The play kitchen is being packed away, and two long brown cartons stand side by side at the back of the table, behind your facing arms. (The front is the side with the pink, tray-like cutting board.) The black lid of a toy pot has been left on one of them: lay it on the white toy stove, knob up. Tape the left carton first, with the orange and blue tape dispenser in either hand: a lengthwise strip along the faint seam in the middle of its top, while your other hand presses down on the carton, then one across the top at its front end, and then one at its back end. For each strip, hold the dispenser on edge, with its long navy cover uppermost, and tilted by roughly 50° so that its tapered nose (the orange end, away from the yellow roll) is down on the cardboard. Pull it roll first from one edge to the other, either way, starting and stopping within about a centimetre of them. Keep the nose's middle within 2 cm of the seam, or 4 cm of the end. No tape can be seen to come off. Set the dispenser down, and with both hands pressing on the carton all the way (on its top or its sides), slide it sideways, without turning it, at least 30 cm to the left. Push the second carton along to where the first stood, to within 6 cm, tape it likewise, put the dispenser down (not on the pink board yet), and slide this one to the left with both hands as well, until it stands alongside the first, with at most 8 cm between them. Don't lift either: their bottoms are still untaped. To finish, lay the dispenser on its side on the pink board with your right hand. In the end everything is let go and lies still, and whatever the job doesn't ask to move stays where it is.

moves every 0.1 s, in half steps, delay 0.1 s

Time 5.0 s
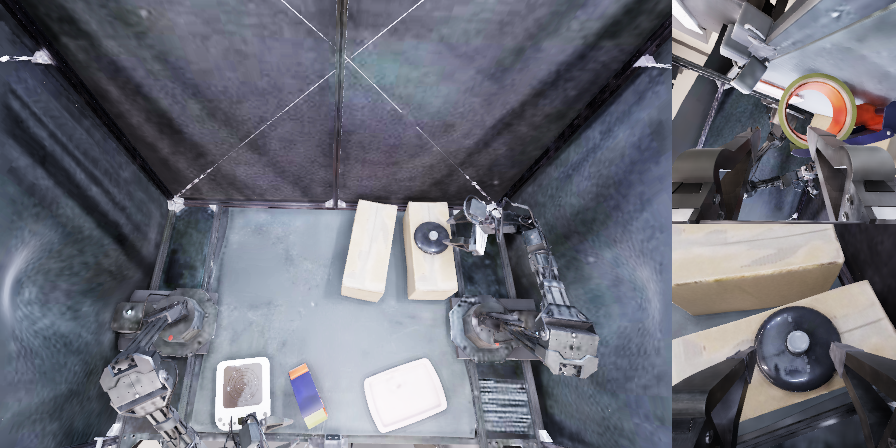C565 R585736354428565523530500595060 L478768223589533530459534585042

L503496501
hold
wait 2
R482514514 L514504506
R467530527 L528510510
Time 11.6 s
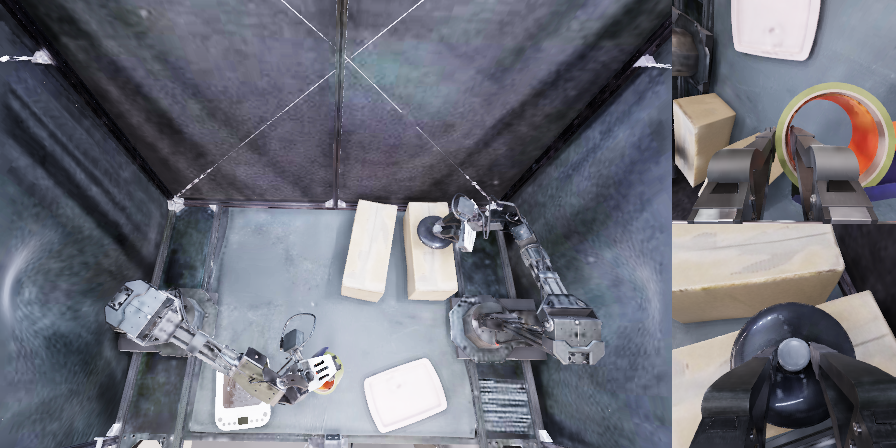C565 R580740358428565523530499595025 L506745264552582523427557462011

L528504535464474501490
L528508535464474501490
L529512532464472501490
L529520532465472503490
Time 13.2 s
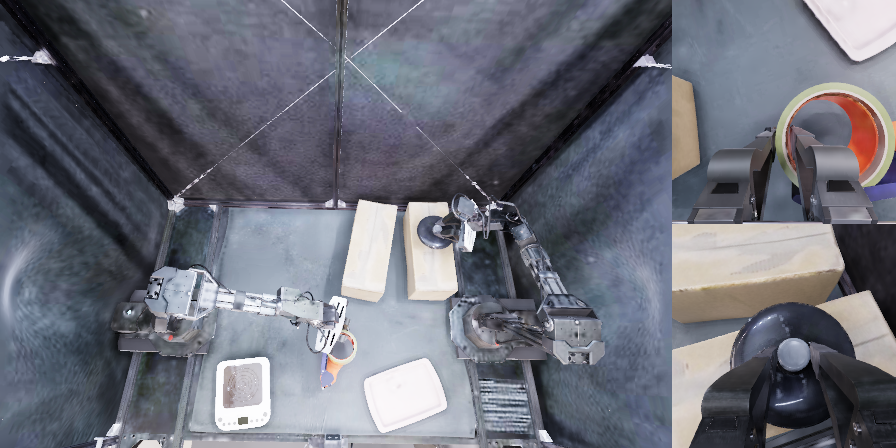C565 R580740358428565523530499595025 L512768286533594490467502406011

L514516504498496501490
L513514502
L513512502498498501490
L514512504
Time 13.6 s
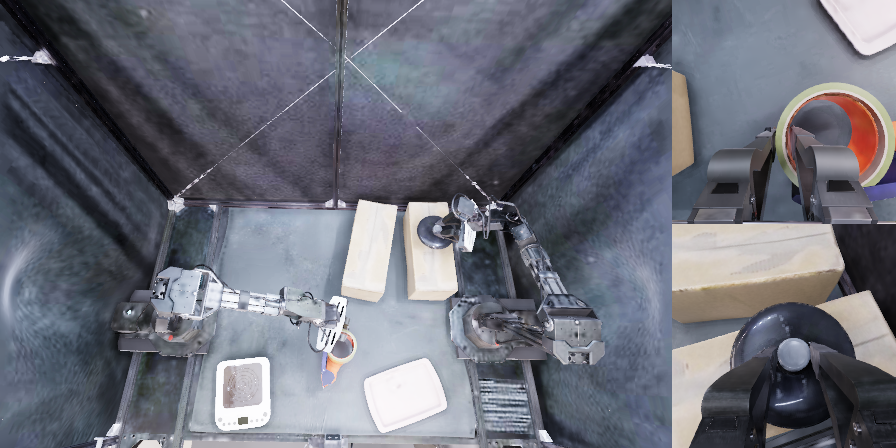C565 R580740358428565523530499595025 L512771287532594490468501405011

L514510506
L514504501
L515498499
L513496500
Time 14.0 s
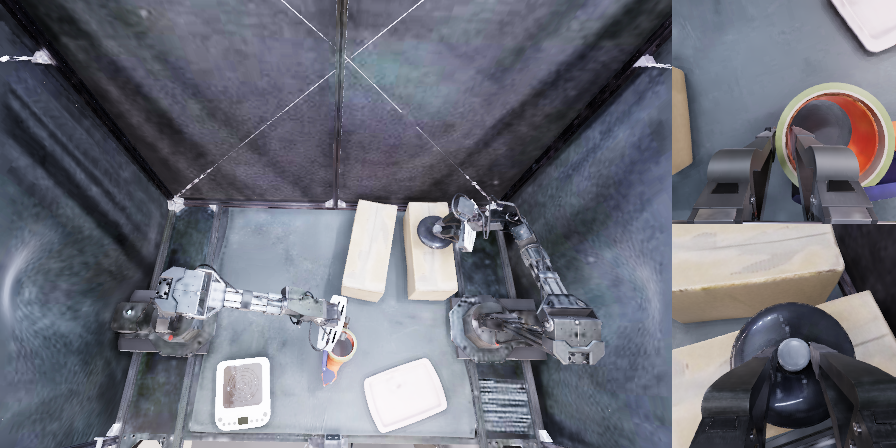C565 R580740358428565523530499595025 L512773288531595490469500405011

L514496497
L512496498
L508498498
L504498500
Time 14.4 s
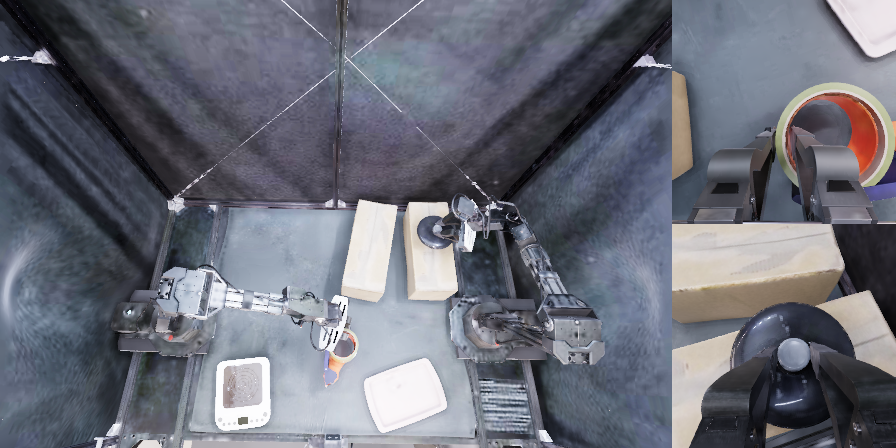C565 R580740358428565523530499595025 L514772288532594490469500405011

hold
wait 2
L500518500
L499538498
L497542499
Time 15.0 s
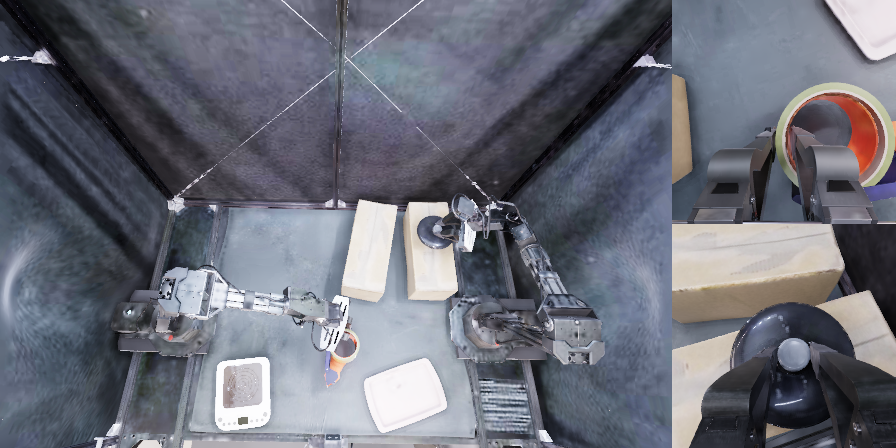C565 R580740358428565523530499595025 L515773288533594489469500405011

L491538500
L491528500
L488520499
L487516498
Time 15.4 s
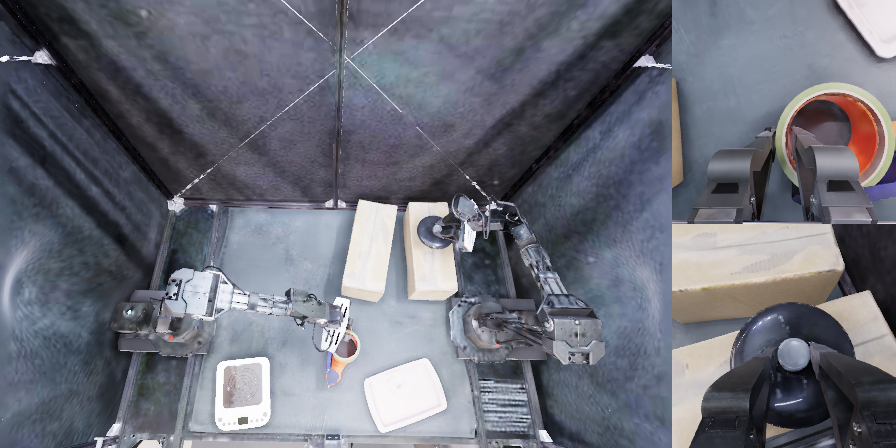C565 R580740358428565523530499595025 L516778288534594489469500405011

L489512501
L488512499500500504526
L489512501500500504526
L490510498500500504520
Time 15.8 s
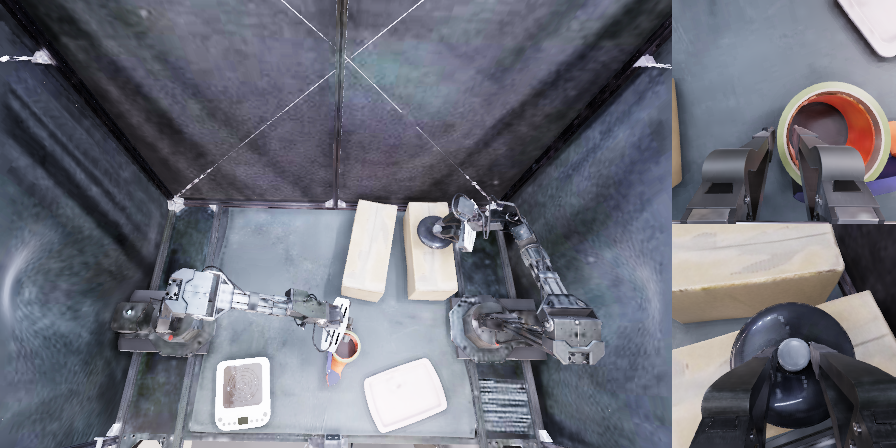C565 R580740358428565523530499595025 L516778288534594489469500405032

L489510501
L491508500
L491506500
L496504500
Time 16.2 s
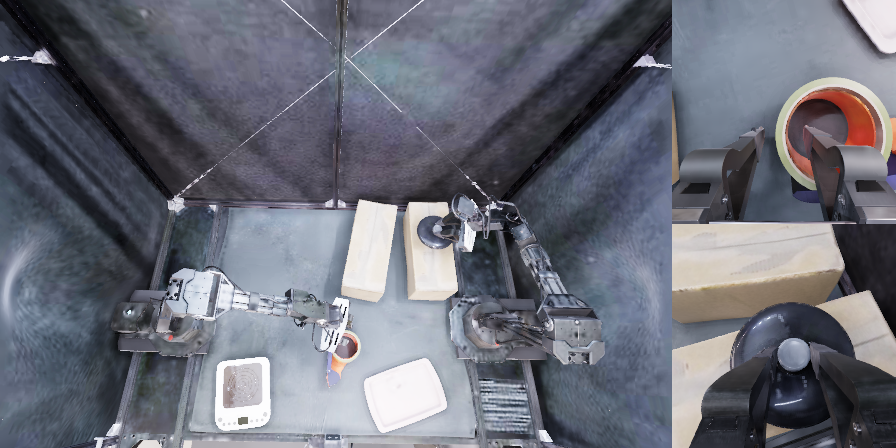C565 R580740358428565523530499595025 L515779288532594489469500405035

R487494475500498500490
R471488450500496500490
R460484429500492500490
R469490442499494498490
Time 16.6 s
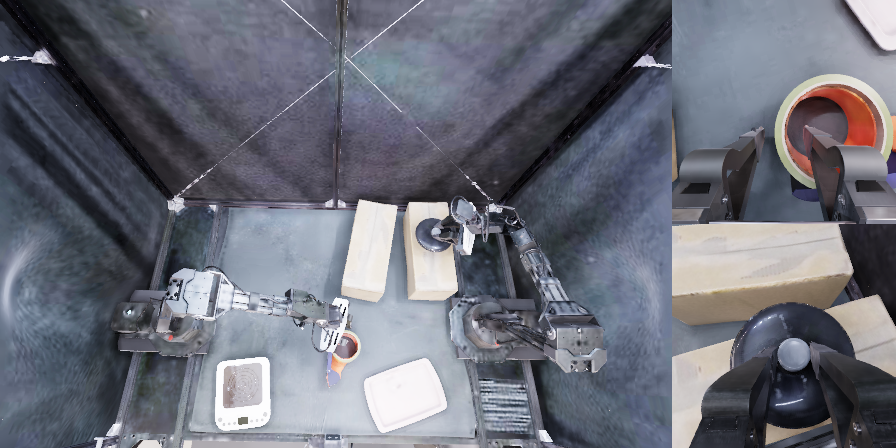C565 R576738352427565522528499596025 L514780288532594489469500405035

R468494445499494498490 L500470500
R462496438499494498490 L496444502
R452496428500492500490 L501416502
R466498445 L507422501
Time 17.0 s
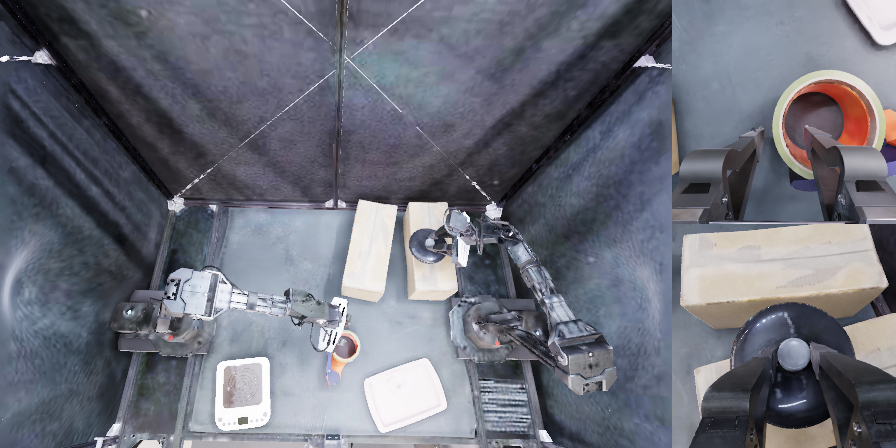C565 R569736342427565519525499597025 L513775288529595489469499405035

R466500450499494498490 L497434504502508490500
R462500446 L483442507503520489500
R451500433501492497490 L471444509503526489500
R463500447502492499490 L476458511502518492500
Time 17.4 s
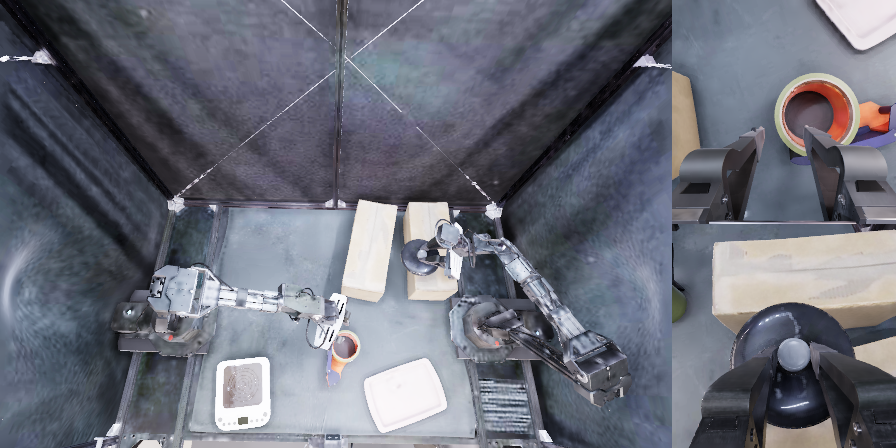C565 R562735332427566517522500598025 L510766289532594488460502409035

R465504451502494499490 L470462512504518491500
R460504451502496499490 L460458515506522490500
R448504437502492499490 L454450520506526490500
R463504452502494499490 L466462516505518493500
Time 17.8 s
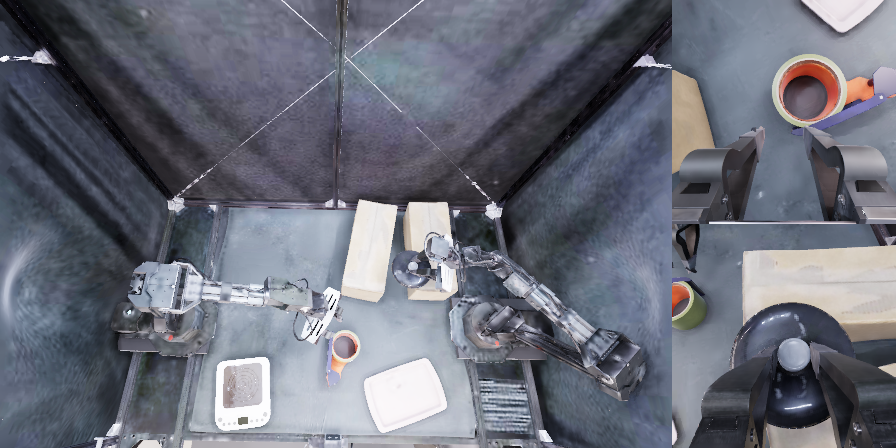C565 R554734323426566514519500598025 L504760291534593486448507415035

R463506456504494498490 L465466519504518491500
R458504455504496498490 L459466520506522490500
R445504443504492498490 L453460530507524487500
R457498457504492500490 L467470522506516490500
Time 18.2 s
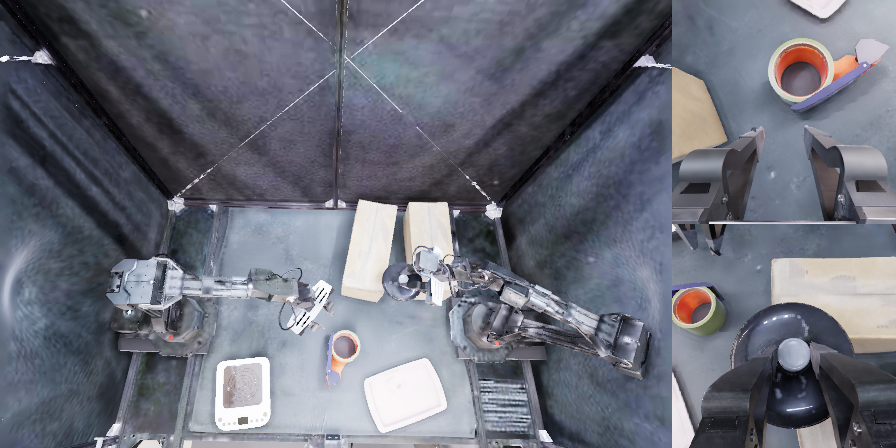C565 R547736313427567512516501599025 L496754295537592484437512423035

R453494464505492502490 L467472522506516490500
R446492463506494503490 L460472526508520489500
R436494448506492503490 L455466535511522487500
R451492458506492503490 L468476529509516491500
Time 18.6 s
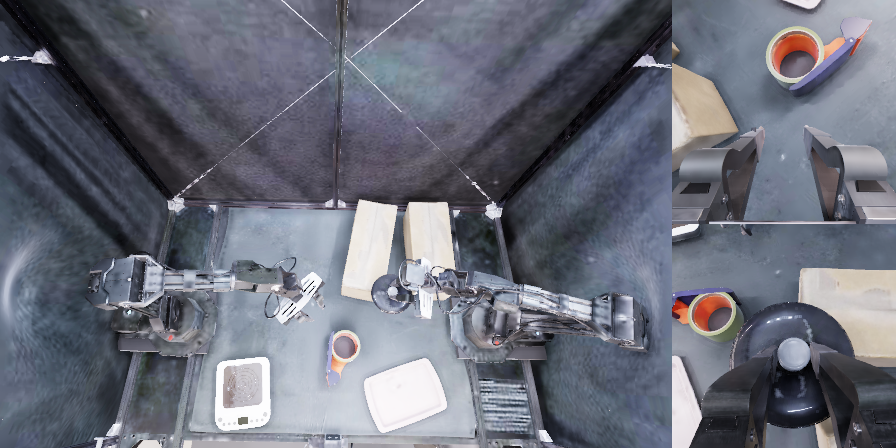C565 R539737306427567509513500599025 L490749300541590484429520432035

R450492461506492503490 L470478529508514489500
R443492460505494504490 L466478534511518487500
R431492448505492504490 L463472545515520485500
R447490460505492504490 L473480535510514490500
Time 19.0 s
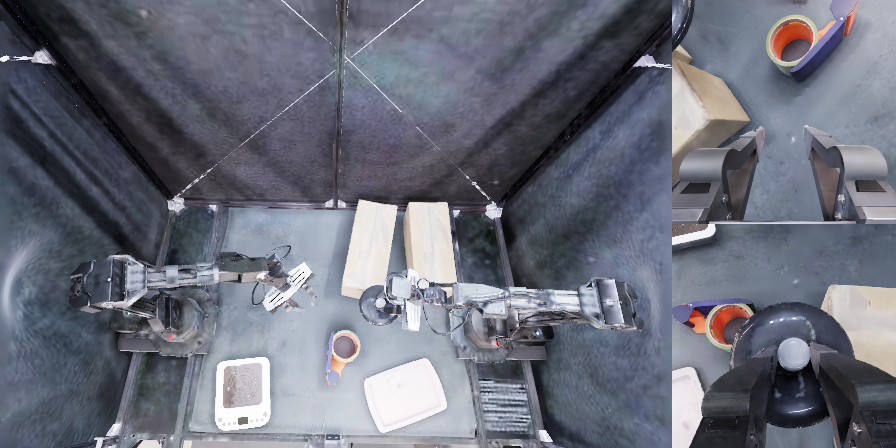C565 R530737298427567508510500599025 L484745306546588485424530442035

R446492463506492503490 L477484537510512490500
R438494461505492504490 L479482545514516488500
R430494446505490504490 L476480556518516486500
R446492459503492505490 L482484543513510491500
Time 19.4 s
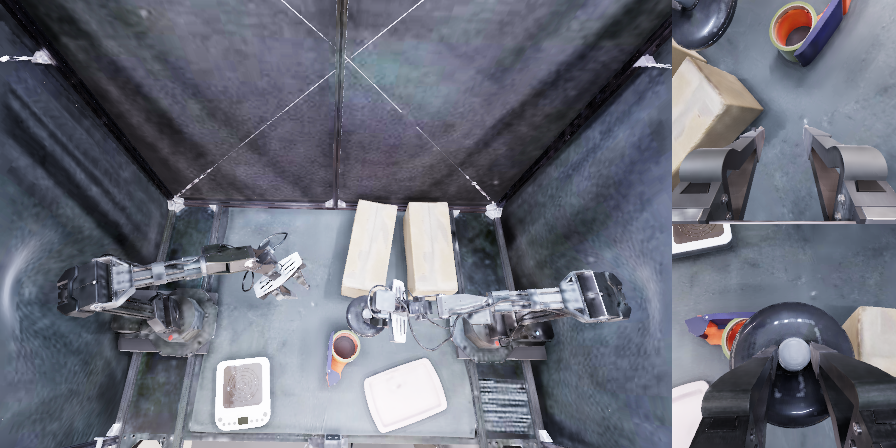C565 R520739291427568506507499600025 L479742313551585488422540452035

R445492461503492505490 L489488538513512491500
R437492459503492505490 L493490538516518492500
R428492450503490505490 L494490548518520491500
R444490460504492507490 L497492538512514493500
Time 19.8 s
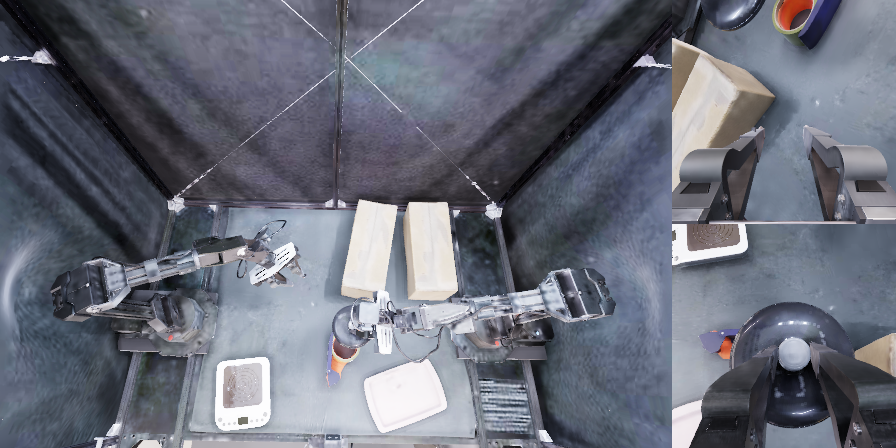C565 R511740284427568503503498600025 L477740320554584490420548464035

R443492462502492508490 L504490532512514493500
R435492460501492506490 L509490529516518492500
R427494453501492506490 L512488535518522491500
R444490464501494506490 L512488530514514492500
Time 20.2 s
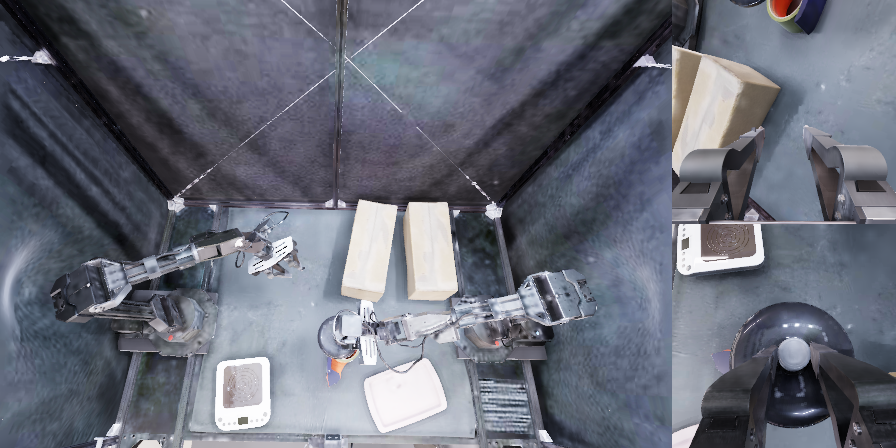C565 R501743278427568501500498600025 L477739325556582491418553477035

R443490465501492506490 L512492523512516493500
R434492461501492506490 L513492520514520492500
R425494454501490506490 L514492522516522492500
R444490464501492506490 L512492518512516493500
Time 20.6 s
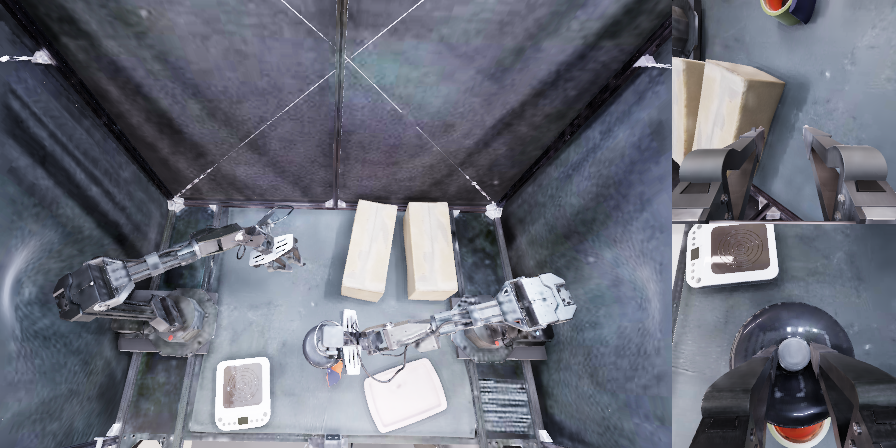C565 R490745272427568499496498600025 L477739328558581491418557491035

R443490465501492506490 L513492516512516493500
R434492465502492508490 L513492516515520494500
R425496461501492506490 L515492519519522492500
R444490467499492507490 L513494516512516493500
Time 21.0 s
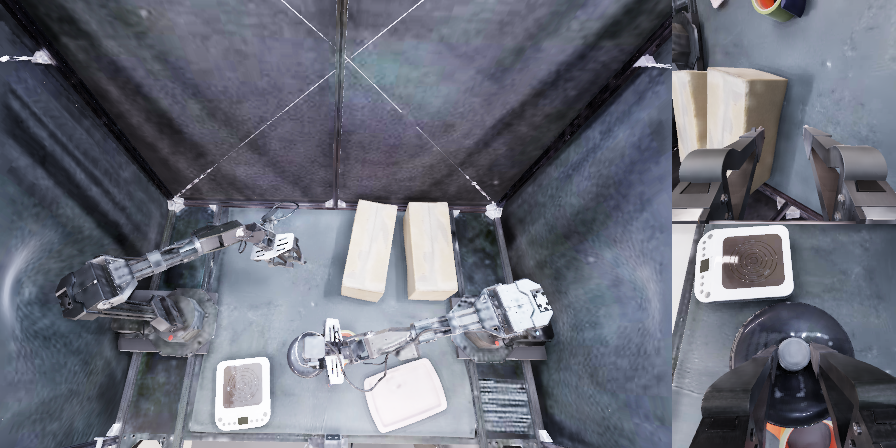C565 R480748267427568497493498600025 L478738330559580490420560505035

R445490468499492507490 L513492516514516492500
R433490468500492509490 L512492518516520492500
R424494464501492506490 L516490521518522491500
R444488471501494506490 L514492518512514493500
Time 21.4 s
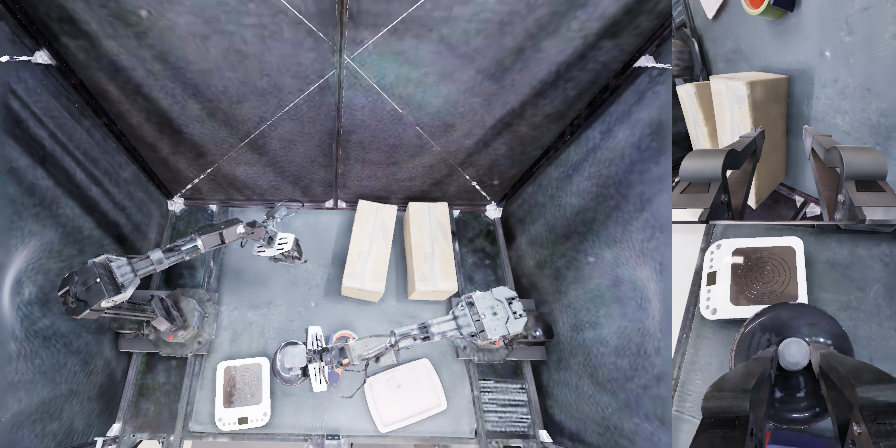C565 R469753262427568494489498599025 L478738331561579490424561520035

R445488473499494507490 L516492517512516493500
R435490471500492509490 L516492517517520493500
R425498470502490508490 L515492519519522492500
R442486477500494509490 L515492515514516492500
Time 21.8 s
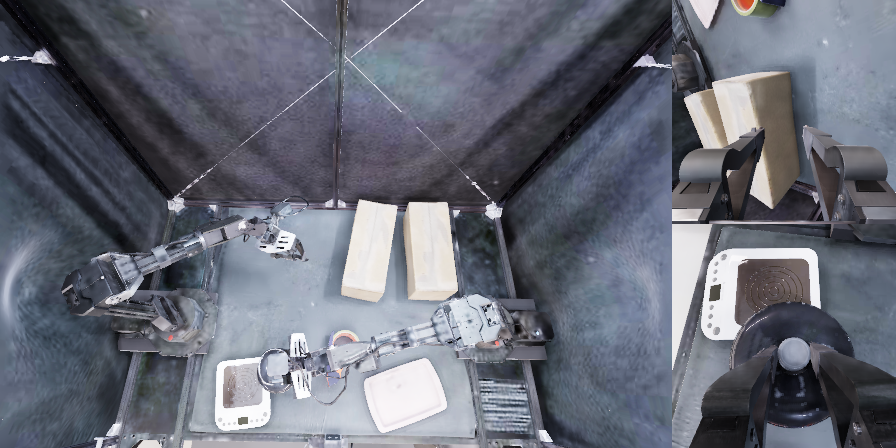C565 R459757258428569491486497599025 L479738333562578489428561533035

R442490481499494507490 L516492517514516492494
R433494481499492507490 L516492517516518492494
R425500483499492507490 L517492518518522491500
R444488489498496510490 L516490517514516492500
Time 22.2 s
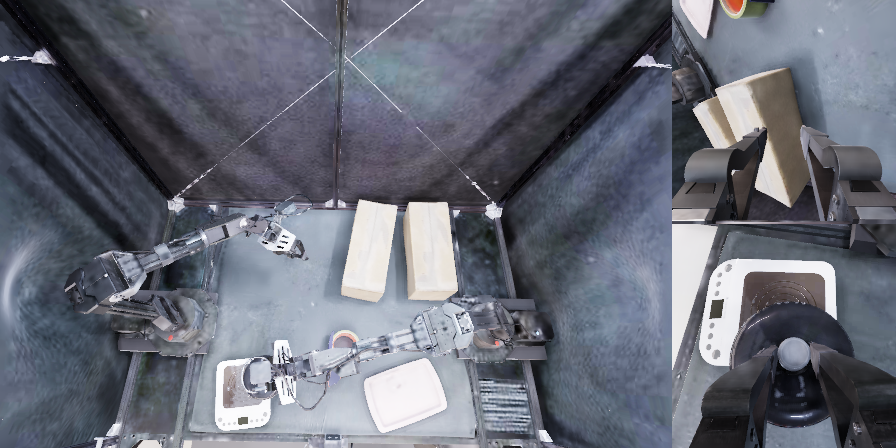C565 R449764254429569488481498598025 L480738335563577488435561546030

R448494496500498509490 L516492517514516492500
R444496498501498511490 L516492517516516492500
R447504499500500509490 L516494517516516492500
R453498500500500509490 L515492515514514492500
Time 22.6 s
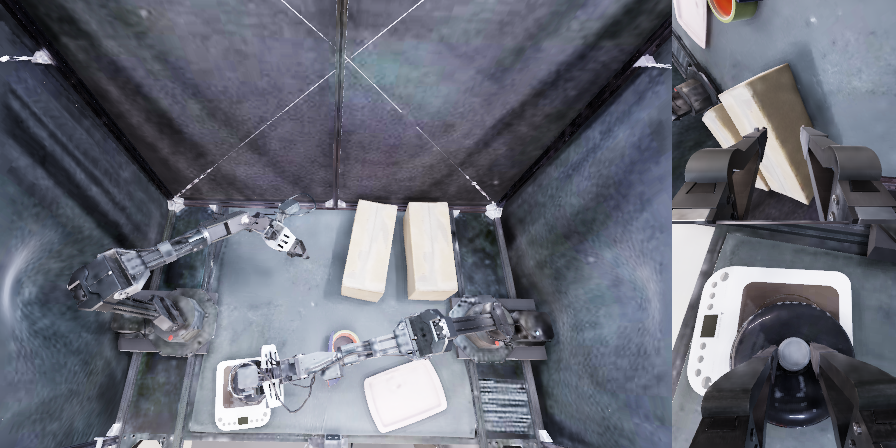C565 R442772252429569487480498598025 L481739336564575488443558557030

R465480503500500509490 L514490513511510494500
R479476502500500509490 L515490515512512493493
R488484507500500509490 L517492516516516492493
R490488507500500509490 L516492514516516492495
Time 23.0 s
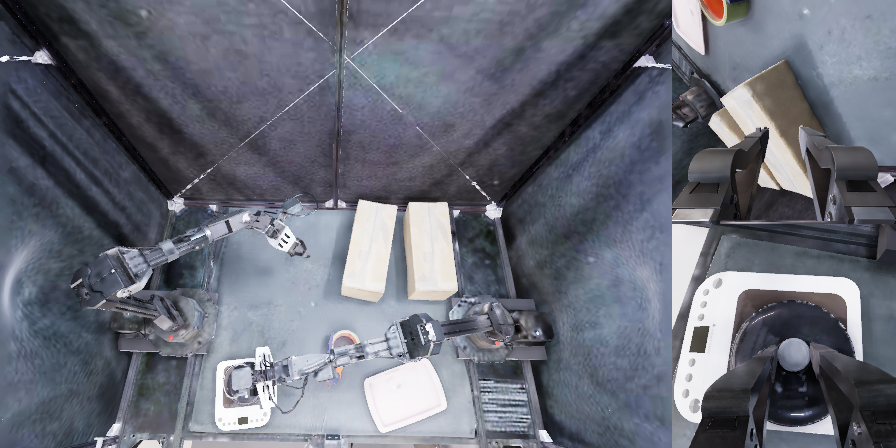C565 R438774252428568486480498598025 L482739337565575487449556566024

R493492508501500506490 L516490514513514491500
R496496509 L514492513510510493500
R498500510 L515492515512512493500
R498508510 L517492516514516492500
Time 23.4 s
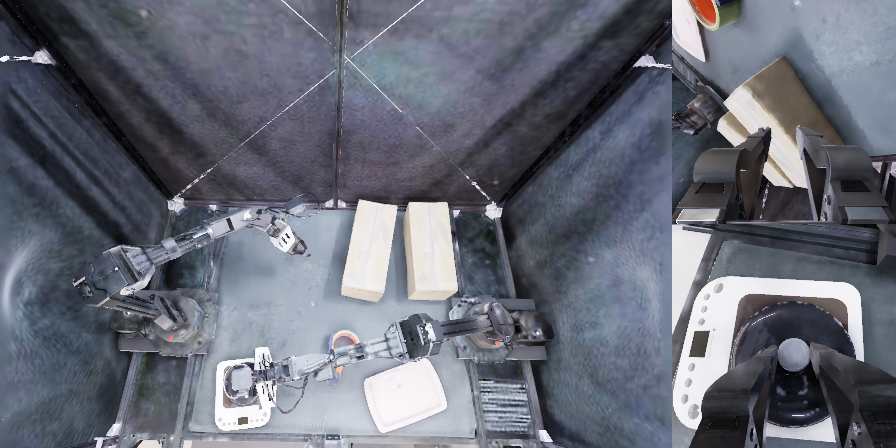C565 R437774251426566486480498598025 L483739339567573487457552573023

R498514510 L517492516516518492500
R500518509 L516492514516516492500
R501516511 L513490511510508493500
R501512511 L511492508504504495500
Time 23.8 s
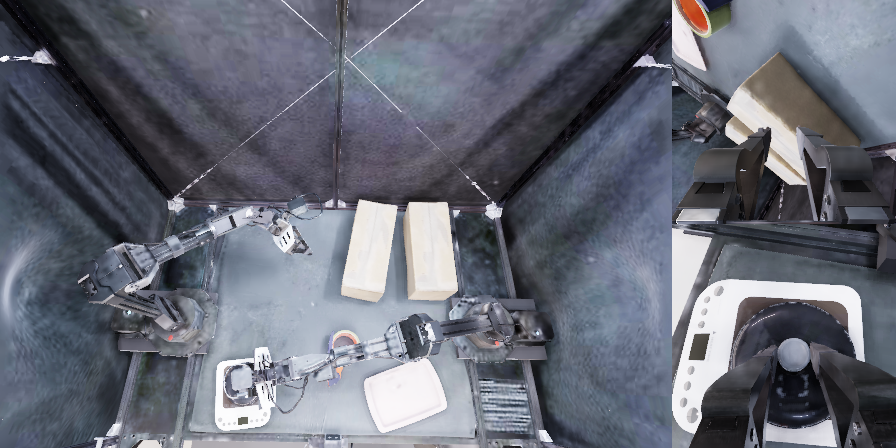C565 R437774251425565485480498598025 L484739340568572486466548581023

R503514510 L509492509
R503514510 L511490508
R503512510 L510490506
R503512510 L510490506
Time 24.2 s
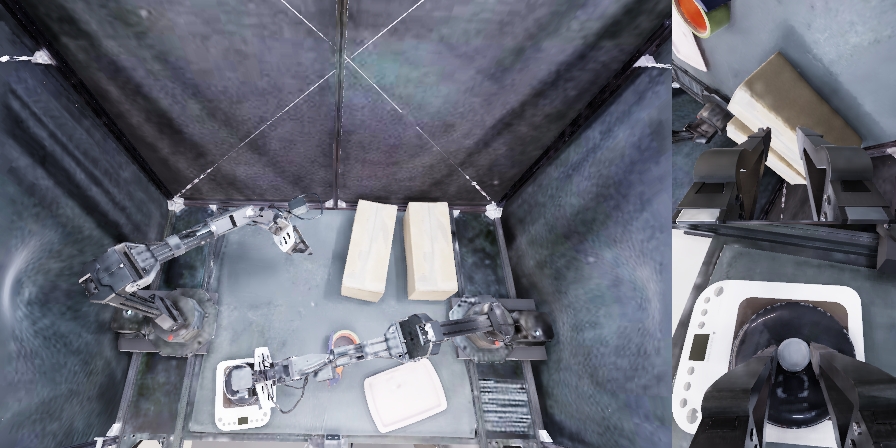C565 R437774251425565485480498598025 L485739340568572486466548581023

R503512510 L506492503
R503514510 L504496503
R503512510 L503498501
R505514509
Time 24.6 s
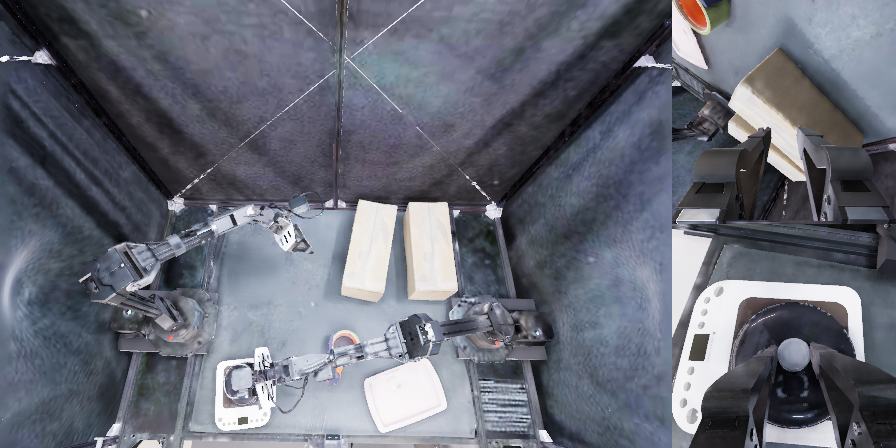C565 R437774251425565485480498598025 L485738341569571486467548581023

R504516512
R503514510
R503512510
R501510511
R501504506 L508500507512510496493
R503502501500500500490 L513502511523524492493
R500500500500500500526 L517500516527530488493
R503502501502500499526 L517502516527530488500
R500500504502500499522 L517502516527530488495
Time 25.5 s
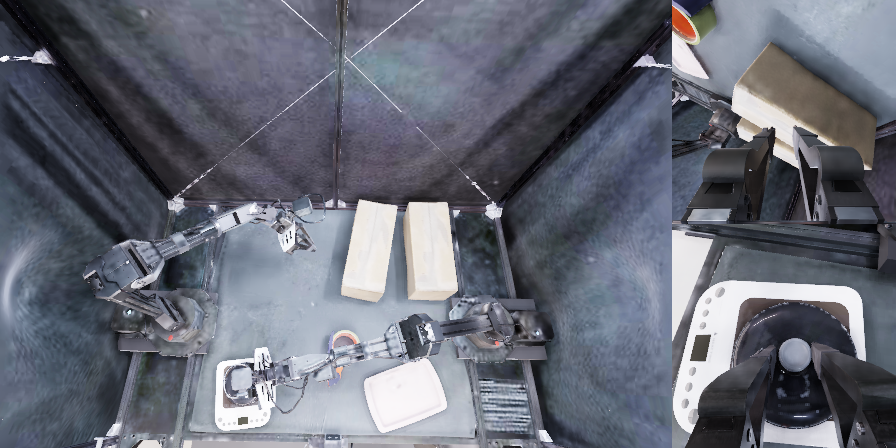C565 R437774249425565484478499598045 L488739343571569486485535593014

R498496517502502499505 L518504513528530489500
R504470525 L519504510527530488500
R512444527 L519502510529530487500
R528424531497514495500 L520502512529528487500
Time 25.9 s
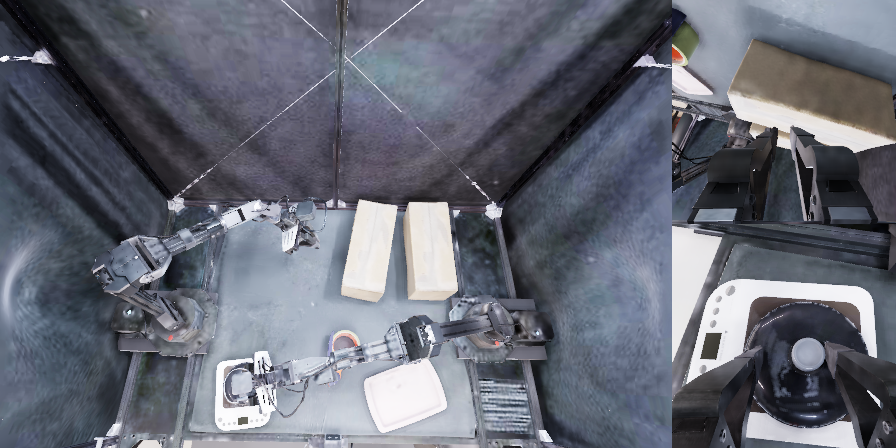C565 R438774249427566484478499598049 L491740345573566484507516598011

R536410533494526492500 L521502509529528487500
R538398529490534494500 L523502508521522489489
R537396523491534496500 L521502509512514493489
R540402519490534494500 L514500504505506497500
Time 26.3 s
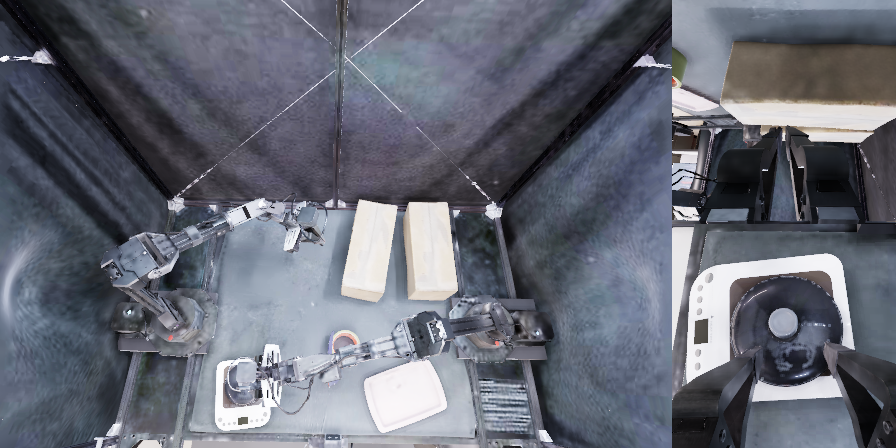C565 R446770255433574495499507600049 L495741347575563483522500597000

R544410515490534494500 L506498499
R545414517490536494500 L503498496
R546416518490536494500 L502498495
R548422522490536494500 L500498496
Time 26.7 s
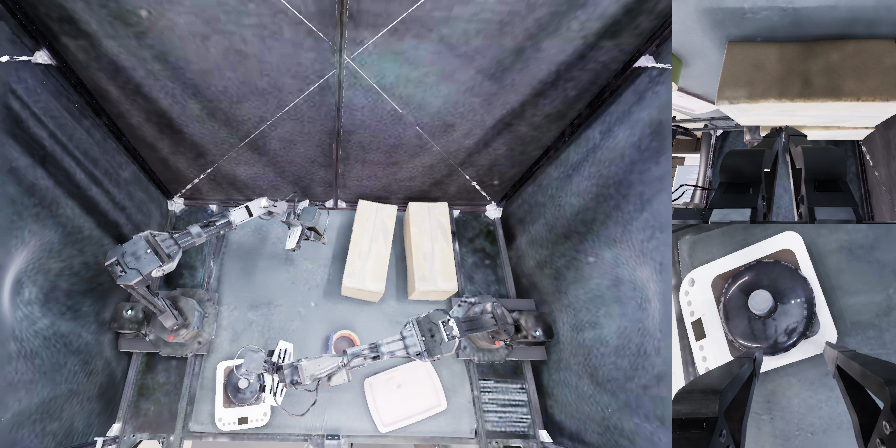C565 R454765258441581505524512596049 L496741348576563483523499597000

R549424524490536494500 L500498496
R549432524491534491500 L500500496
R549432524489534492500 L500500496
R551436527489536492496 L500498496
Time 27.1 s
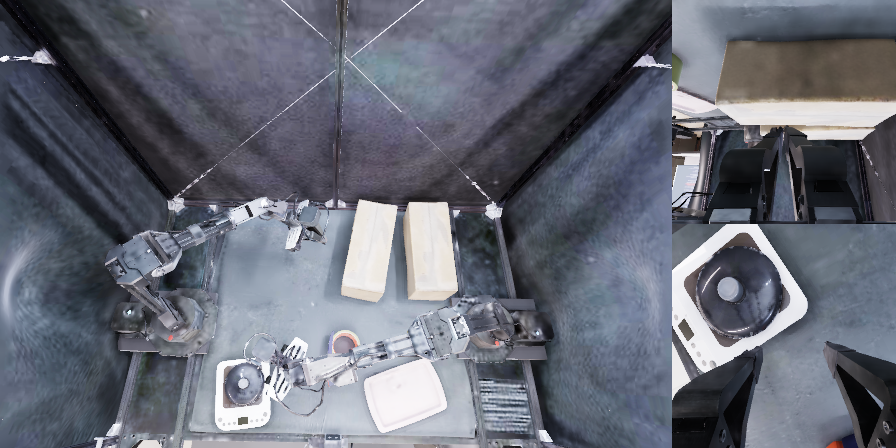C565 R462762262452587512548514587049 L496741348576563483523499597000

R550440525489536492500
R550444530489536492495
R550448530489538492500
R550450534489538492500
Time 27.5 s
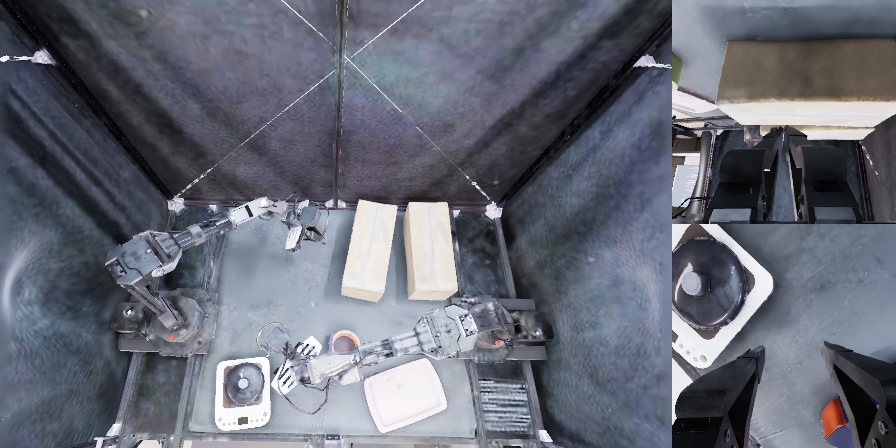C565 R472760265465592515568514572045 L496741348576563483523499597000

R549454537489538492500
R549458537489538492500
R550462534488538490500
R550466534490538490494
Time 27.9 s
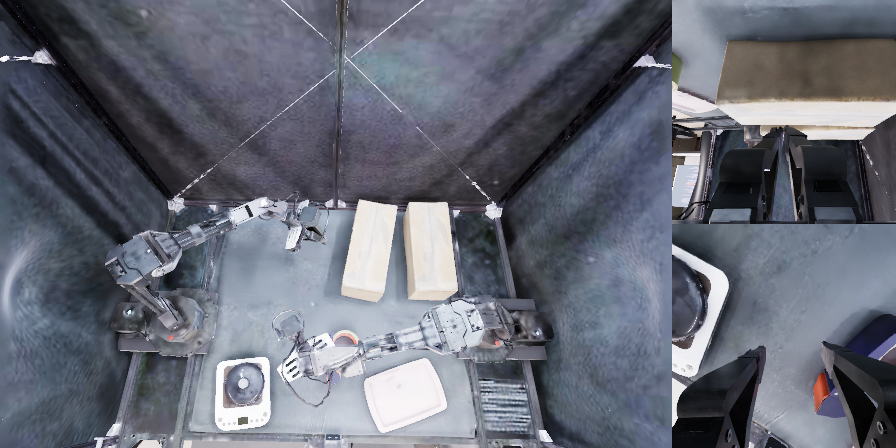C565 R480760269478596515584511552045 L496741348576563483523499597000

R550468534490538490494
R550474534490538490500
R548474535488540490500
R547482532489538492500
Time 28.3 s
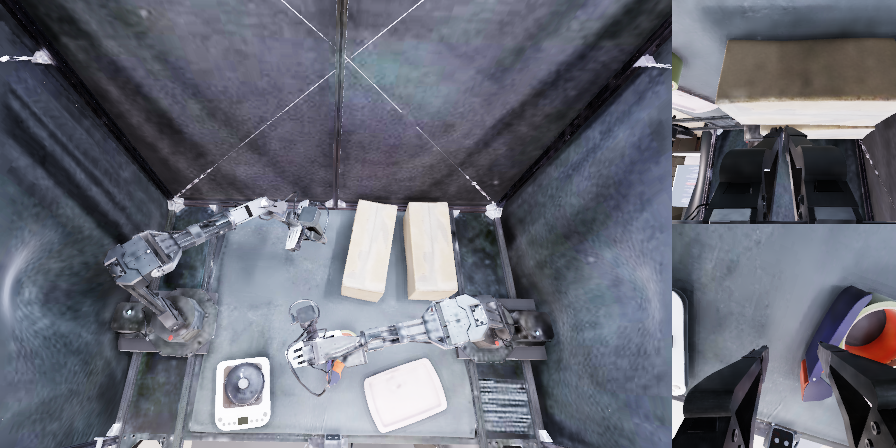C565 R489762274493599512595504530040 L496741348576563483523499597000

R540484528492532493500
R530482522494524497500
R524482519496518497500
R517480516498514501500
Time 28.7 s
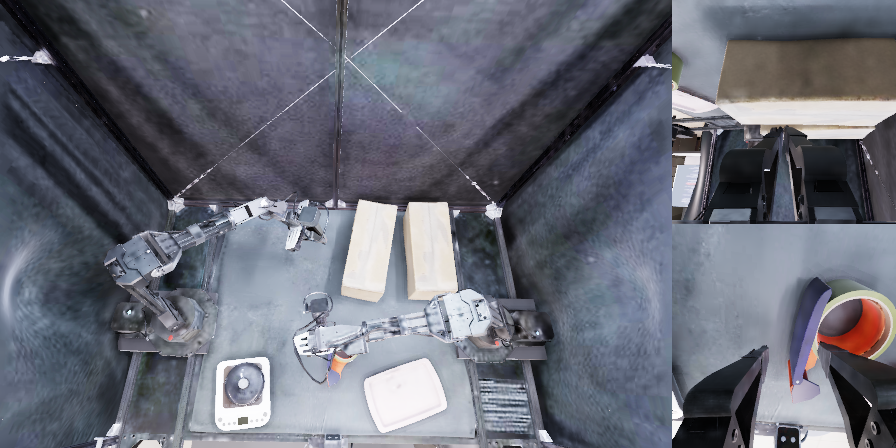C565 R495764276501600507599498513040 L496741348576563483523499597000

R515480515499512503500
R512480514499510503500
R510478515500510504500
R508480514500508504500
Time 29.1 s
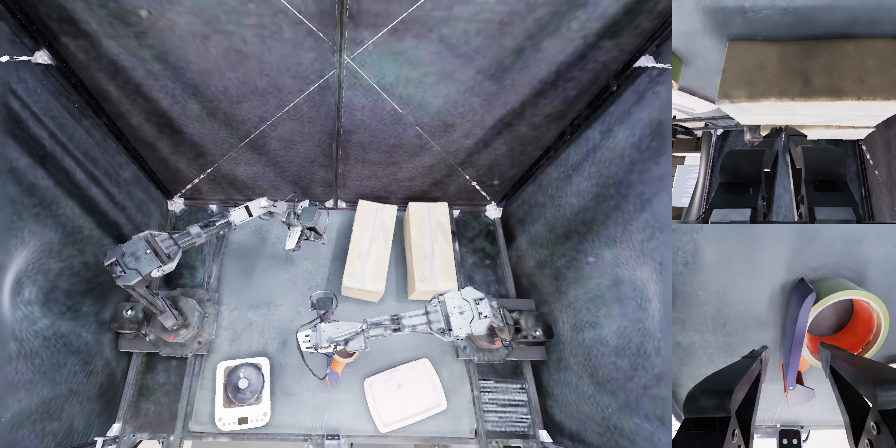C565 R497767277505600505600495507040 L496741348576563483523499597000

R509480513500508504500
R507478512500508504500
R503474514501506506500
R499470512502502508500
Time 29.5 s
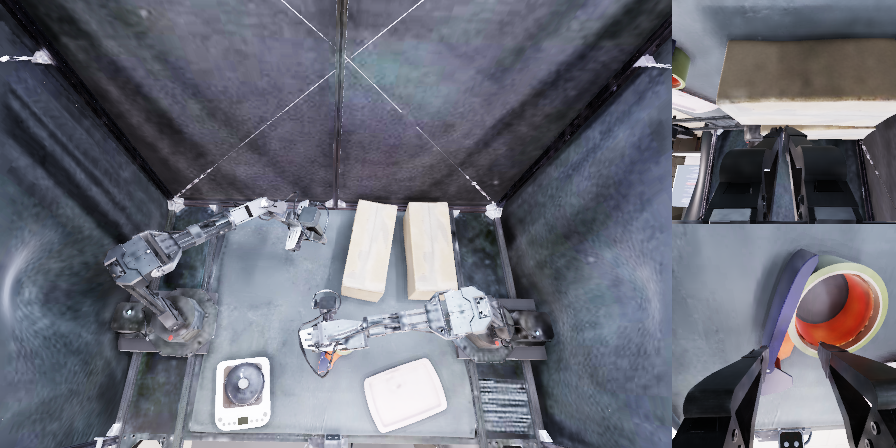C565 R499768278507600504600493504040 L496741348576563483523499597000

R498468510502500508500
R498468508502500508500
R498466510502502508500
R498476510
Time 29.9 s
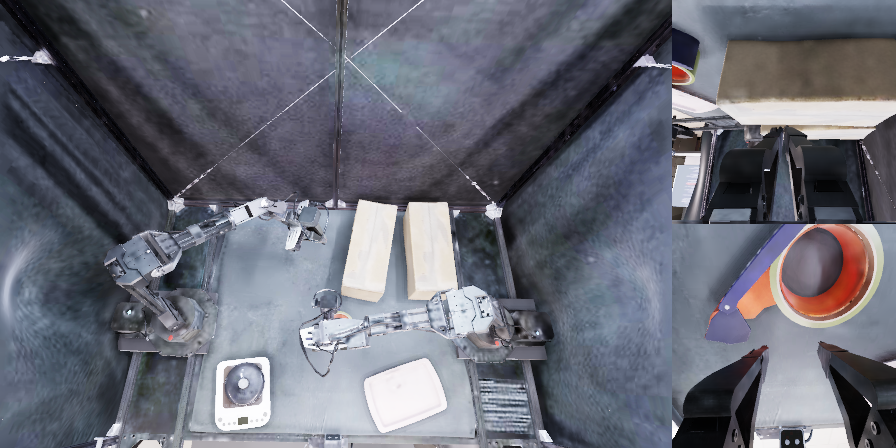C565 R499766278505600504600495504040 L496741348576563483523499597000

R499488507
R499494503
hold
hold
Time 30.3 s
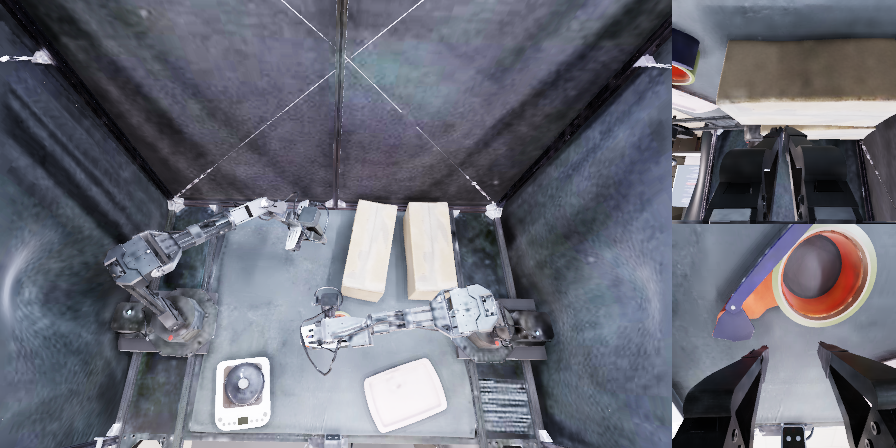C565 R498764279503600504600497503040 L496741348576563483523499597000

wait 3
R500500513502514499500
R501502527504530498500
R501502536505538497500
R500502538505540497500
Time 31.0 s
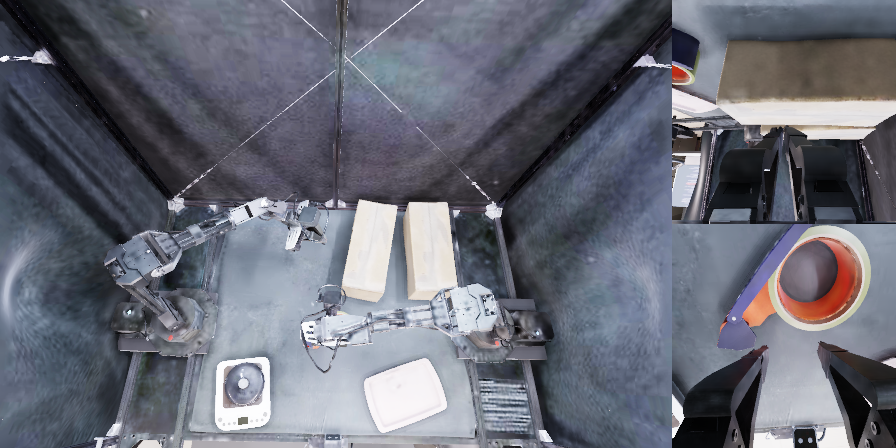C565 R499764283504600506599496488040 L496741348576563483523499597000

R497502538505540497500
R497502536505540497500
R494504535505540497500
R495510537505540497500
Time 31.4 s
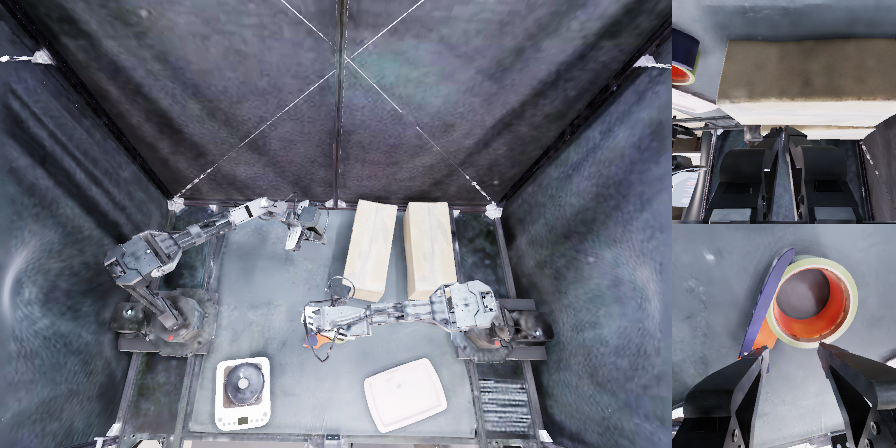C565 R499763290507599508592497462040 L496741348576563483523499597000

R497516536504540495500
R497516536504540495500
R496522534506540494500
R495524532506540494500
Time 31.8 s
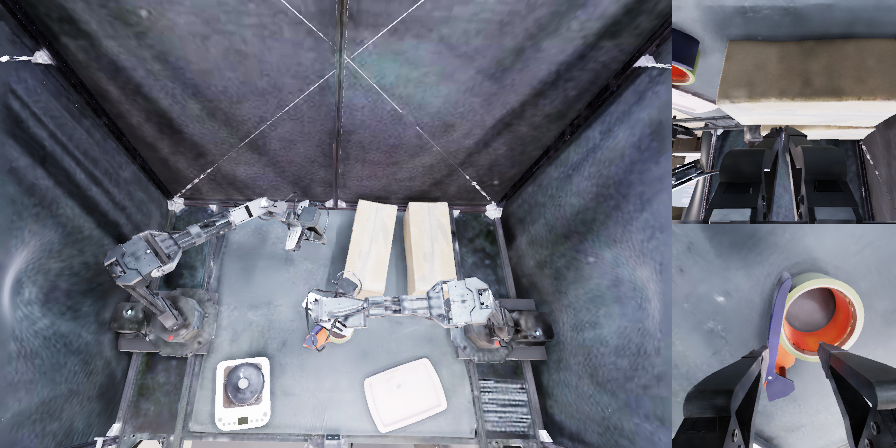C565 R498764296509599509581497442040 L496741348576563483523499597000

R496532518503524496500
R498536508501508497500
R498554501
R502566499
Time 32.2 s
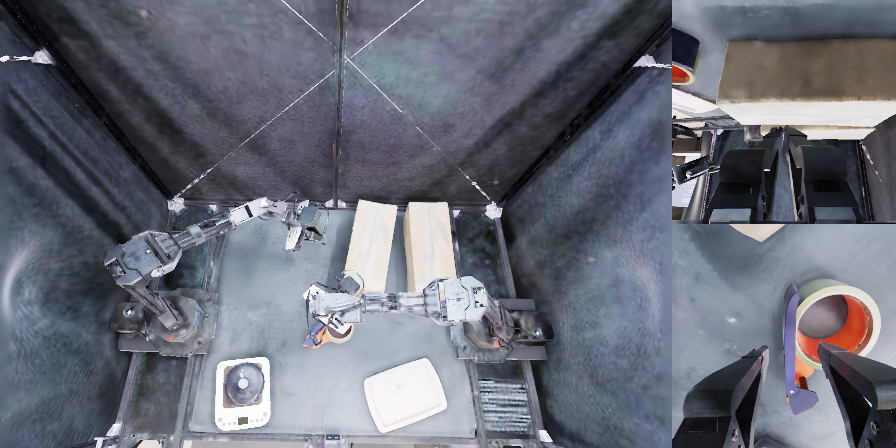C565 R497767299510599509572499431040 L496741348576563483523499597000

R504560498
R504552498
R504550498
R505550497
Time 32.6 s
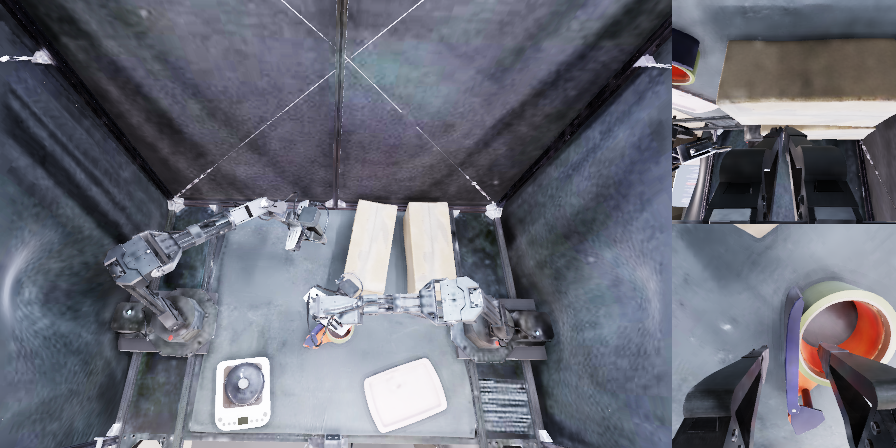C565 R497774299510599509573499431040 L496741348576563483523499597000

R505548497
R504540498
R505536497
R506536499
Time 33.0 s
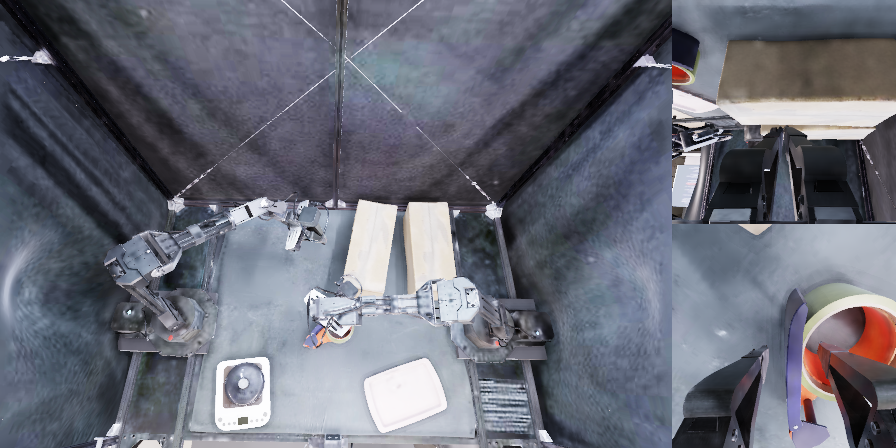C565 R497778299510599509572499431040 L496741348576563483523499597000

R506536499
R506538499
R505532497
R505526497
